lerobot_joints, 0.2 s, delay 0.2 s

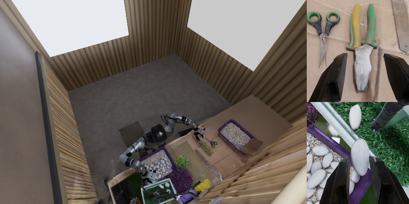R joints -75 -85 22 -21 96 78 3, 295 -148 159, 54 35 -77, 67 -73 14, 22. L joints 58 51 66 -6 -69 30 -30, 121 447 73, 78 20 -60, 26 -97 2, 46. Camera 456 -201 1433, -55 22 -80, 38 93 0
{"right_j1.pos": -74.6, "right_j2.pos": -84.8, "right_j3.pos": 22.2, "right_j4.pos": -20.5, "right_j5.pos": 96.5, "right_j6.pos": 77.7, "right_j7.pos": 3.3, "right_grip.pos": 26, "left_j1.pos": 57.6, "left_j2.pos": 51.3, "left_j3.pos": 66.1, "left_j4.pos": -5.8, "left_j5.pos": -69.0, "left_j6.pos": 29.7, "left_j7.pos": -29.9, "left_grip.pos": 56}

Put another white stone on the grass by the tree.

{"right_j1.pos": -75.1, "right_j2.pos": -79.1, "right_j3.pos": 24.9, "right_j4.pos": -9.9, "right_j5.pos": 97.0, "right_j6.pos": 75.4, "right_j7.pos": -6.3, "right_grip.pos": 13, "left_j1.pos": 57.6, "left_j2.pos": 51.3, "left_j3.pos": 66.1, "left_j4.pos": -5.8, "left_j5.pos": -69.0, "left_j6.pos": 29.7, "left_j7.pos": -29.9, "left_grip.pos": 56}
